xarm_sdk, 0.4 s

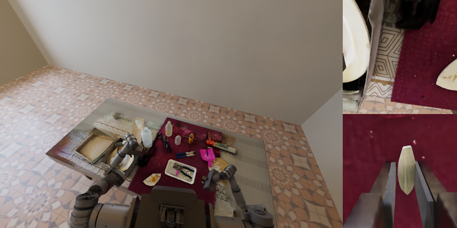R 333 -260 75, 12 26 -96, 91 -41 1, 12. L 451 329 171, 0 0 -100, -8 -100 0, 80. Camera -78 13 1263, 70 4 -71, 9 -100 3
right.set_servo_cartesian([332.8, -259.6, 75.0, 179.6, -16.4, 66.2])
right.set_gripper_position(131)
left.set_servo_cartesian([451.3, 328.8, 171.3, 180.0, 0.2, -4.5])
left.set_gripper_position(850)

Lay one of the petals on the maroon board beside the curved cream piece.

right.set_servo_cartesian([284.4, -142.6, 73.8, 179.5, -20.1, 68.0])
right.set_gripper_position(73)
left.set_servo_cartesian([450.8, 326.6, 170.9, 179.8, 0.1, -5.0])
